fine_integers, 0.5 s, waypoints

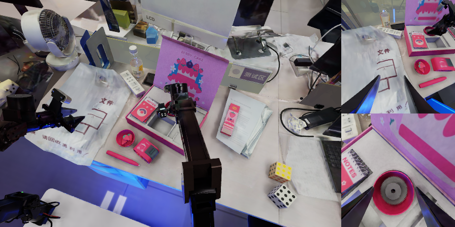R 553 -35 73, 49 31 -81, 53 -85 0, 84. L 346 294 170, 72 -26 -64, -34 -94 0, 47. Camera 119 -162 756, 50 16 -85, 31 -95 0
55334,-3512,7253,-27288,-7876,-8788,8401,34638,29413,17022,26798,-4628,12483,4726

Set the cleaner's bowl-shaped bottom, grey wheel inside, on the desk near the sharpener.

54972,-3628,10467,-27307,-7881,-8741,7222,34638,29413,17021,26798,-4651,12479,4762
